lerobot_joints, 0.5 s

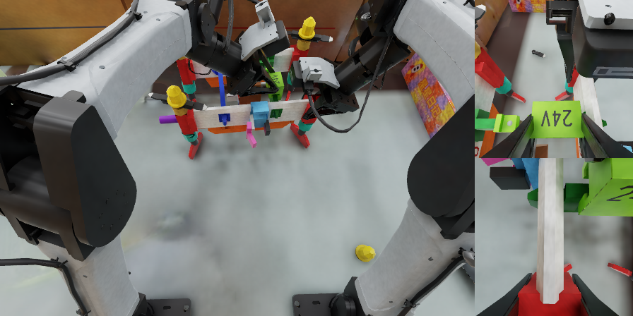R joints -6 118 106 -80 -30 -101, 393 -154 141, 1 50 -87, 100 7 5, 34. L joints -18 120 108 -51 48 55, 426 -70 193, 6 -80 -59, -100 -7 0, 39. Camera 80 6 553, 43 -1 -90, -3 -100 0
{"right_j1.pos": -5.7, "right_j2.pos": 118.2, "right_j3.pos": 105.6, "right_j4.pos": -80.1, "right_j5.pos": -30.0, "right_j6.pos": -101.3, "right_grip.pos": 34, "left_j1.pos": -17.7, "left_j2.pos": 119.9, "left_j3.pos": 107.6, "left_j4.pos": -50.6, "left_j5.pos": 48.4, "left_j6.pos": 55.5, "left_grip.pos": 40}

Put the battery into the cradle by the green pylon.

{"right_j1.pos": -5.7, "right_j2.pos": 118.2, "right_j3.pos": 105.6, "right_j4.pos": -80.1, "right_j5.pos": -30.0, "right_j6.pos": -101.3, "right_grip.pos": 0, "left_j1.pos": -17.9, "left_j2.pos": 119.7, "left_j3.pos": 105.0, "left_j4.pos": -48.5, "left_j5.pos": 47.1, "left_j6.pos": 55.5, "left_grip.pos": 0}
